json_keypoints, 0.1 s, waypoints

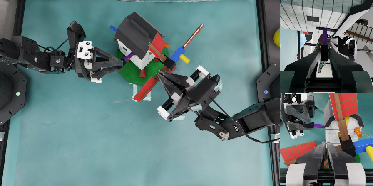R 17 -53 179, 68 71 -17, 72 -69 0, 0. L 52 58 159, -2 -100 4, 16 3 99, 12. Camera -165 -11 786, 22 2 -98, 1 -100 -2
{"right": {"points": [-65.1, -137.9, 199.1, 9.5, -45.6, 178.6, 23.9, -59.4, 178.6]}, "left": {"points": [53.4, 177.7, 154.3, 54.1, 58.3, 174.6, 49.0, 57.2, 142.6]}}

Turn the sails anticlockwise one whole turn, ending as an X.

{"right": {"points": [-70.3, -137.5, 192.0, 5.1, -45.9, 171.4, 19.4, -59.8, 171.4]}, "left": {"points": [52.5, 177.6, 154.1, 52.3, 57.9, 167.8, 49.1, 57.3, 148.0]}}
